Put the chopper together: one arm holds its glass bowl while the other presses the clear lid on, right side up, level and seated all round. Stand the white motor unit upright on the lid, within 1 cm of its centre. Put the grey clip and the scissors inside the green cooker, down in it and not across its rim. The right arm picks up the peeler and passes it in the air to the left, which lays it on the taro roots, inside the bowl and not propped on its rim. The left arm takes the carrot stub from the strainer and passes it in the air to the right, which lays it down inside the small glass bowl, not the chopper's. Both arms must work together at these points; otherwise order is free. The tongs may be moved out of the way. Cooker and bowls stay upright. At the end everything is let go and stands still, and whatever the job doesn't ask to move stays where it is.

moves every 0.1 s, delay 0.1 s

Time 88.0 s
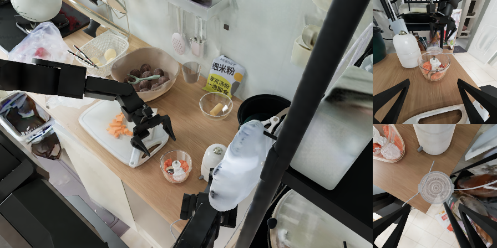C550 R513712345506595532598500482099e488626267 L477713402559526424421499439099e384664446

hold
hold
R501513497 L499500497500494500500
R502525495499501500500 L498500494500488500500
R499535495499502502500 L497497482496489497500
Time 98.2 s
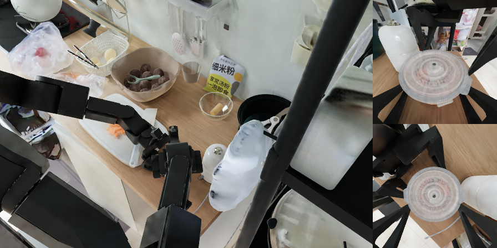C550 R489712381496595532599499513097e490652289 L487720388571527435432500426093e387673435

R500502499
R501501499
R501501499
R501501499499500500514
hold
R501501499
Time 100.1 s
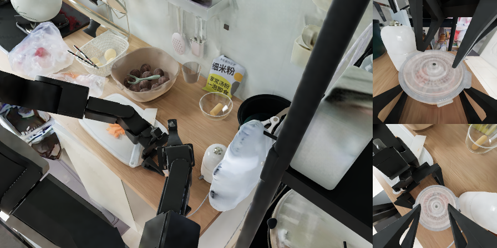C550 R487706389491582556599500515055e488652285 L487720389571526435433499426093e386673435

R506514494
R503513494
R502512496
R500514496
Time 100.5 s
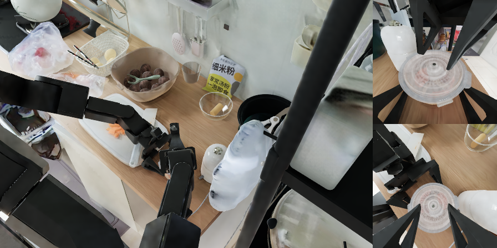C550 R489708388493582557599499514055e488652285 L487720389571526435433499426093e386673435

R498512496
R497513496
R498513496
R498513497
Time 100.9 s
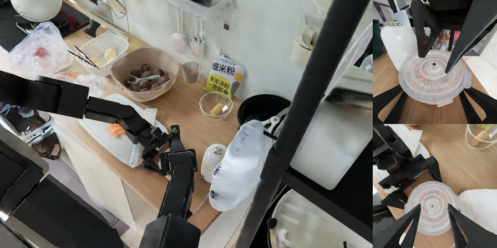C550 R489710388493582557599499514055e487653285 L487720389571526435433499426093e386673435

R498511496
R497509496
R497509495
R497509496
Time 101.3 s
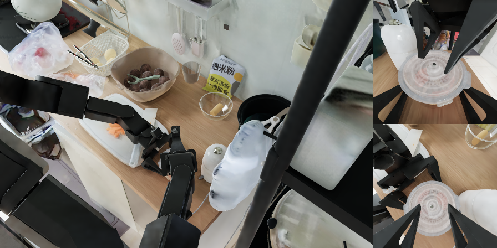C550 R489711388493582557599499514055e487653285 L487721389571527435433500426093e386673435

R497509496
R497509496
R497509496
R497508496
R497508496 L500499499500500500514
R497508496 L500499499500500500508
R497508496 L500499499500500500507
R498508496 L499503500
R497508496 L498505500
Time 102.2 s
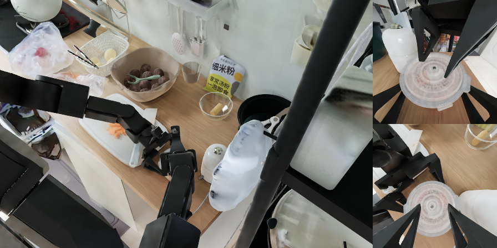C550 R489711388493582557599499514055e487653285 L487719389571526435433500426099e386673435

R498508496 L498504500
R498493496 L489500508
R498479496 L481494517
R506466497499502499540 L474488525
R517455501502504498540 L471489531
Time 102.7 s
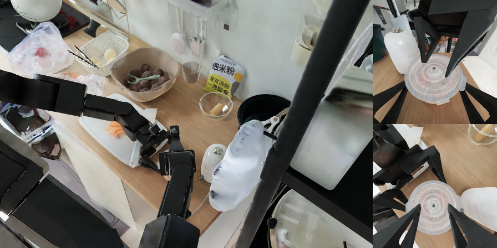C550 R487710386491584553599503512068e488652285 L483716392571526435432500426099e381673439

R523453503503505496531 L474487524
R535450505502508495511 L473479522
R540450504501510497500 L470473524
R546459504502511496500 L470474527
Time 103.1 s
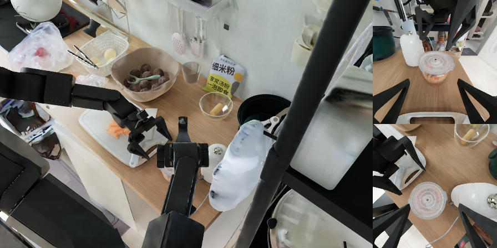C550 R495699386495585552600504503099e489648284 L475710400571527435432499426099e371673446

R545472502502511496500 L475480523
R538485499500511498500 L481484514
R532485500500509498500 L485486510
R521484503502504498500 L490493508
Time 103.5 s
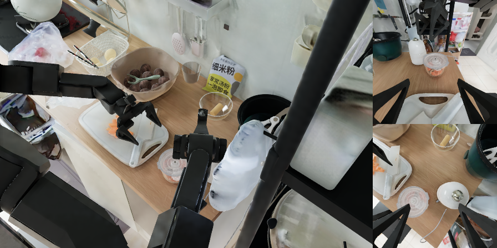C550 R507693386504586551599502490099e491646285 L467702408571526435432500426099e361671452

R518486503502504498500 L491496509
R518490502502504498500 L492496508
R518490503502504498500 L491494509
R516489504502504498500 L492496510
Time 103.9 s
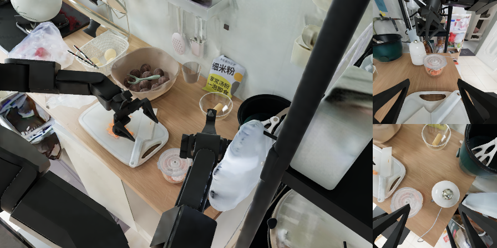C550 R512693385507587549599501485099e491645285 L464700409571526434432500426099e358670454

R514488506502503498500 L492496509
R513488506503503498500 L493496509e491502501
R514489505502503498500e500503503 L493495509e491501501
R514490504502503498500 L494497509
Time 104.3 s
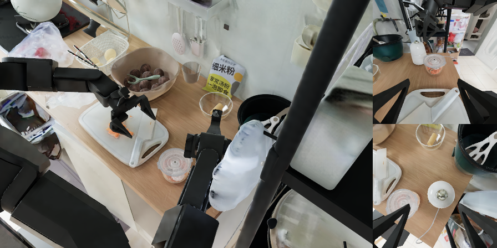C550 R516693385509587549598501481099e492646286 L462698411571526434432500427099e356669455

R510490505503502499500 L493501505
R506491503 L495502505
R505489503 L496502504
R505489503 L496502503
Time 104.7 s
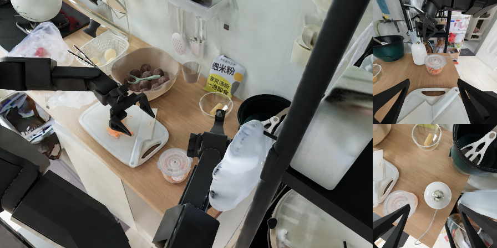C550 R518694385510587549598501479099e491647287 L462697412571526435432500426099e355669455

R505489503 L497502504
R505489503 L497502504
R504491503 L497502503
R503492503 L498502502
R502495502
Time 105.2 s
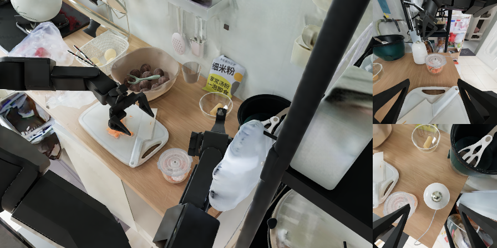C550 R519692386511586550598500479099e492646287 L461697413571526435433500426099e354669455

R501497501
hold
hold
R502511502
R505524504
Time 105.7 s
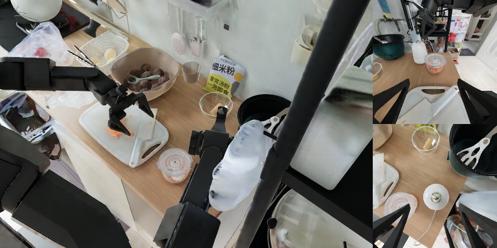C550 R519691386511586551598500479099e492647287 L461698413571526435433500426099e354669455

R504534505
R500537504498501502500
R498528502
R498524501
